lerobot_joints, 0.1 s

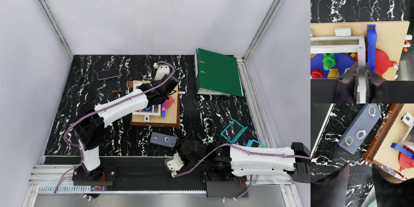R joints 78 48 25 -27 14 -59, 116 -94 104, 38 56 -73, 59 46 66, 40. L joints -51 106 89 -33 -35 -35, 356 -6 183, 78 -5 -63, -6 -100 0, 11. Camera -178 10 968, 51 1 -86, 0 -100 -1
{"right_j1.pos": 78.1, "right_j2.pos": 47.7, "right_j3.pos": 25.4, "right_j4.pos": -27.2, "right_j5.pos": 14.1, "right_j6.pos": -59.5, "right_grip.pos": 47, "left_j1.pos": -51.4, "left_j2.pos": 106.1, "left_j3.pos": 88.9, "left_j4.pos": -33.4, "left_j5.pos": -35.2, "left_j6.pos": -34.8, "left_grip.pos": 13}

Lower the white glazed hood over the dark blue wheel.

{"right_j1.pos": 78.1, "right_j2.pos": 47.7, "right_j3.pos": 25.4, "right_j4.pos": -27.2, "right_j5.pos": 14.1, "right_j6.pos": -59.5, "right_grip.pos": 46, "left_j1.pos": -52.5, "left_j2.pos": 104.5, "left_j3.pos": 83.1, "left_j4.pos": -25.9, "left_j5.pos": -37.9, "left_j6.pos": -33.7, "left_grip.pos": 0}
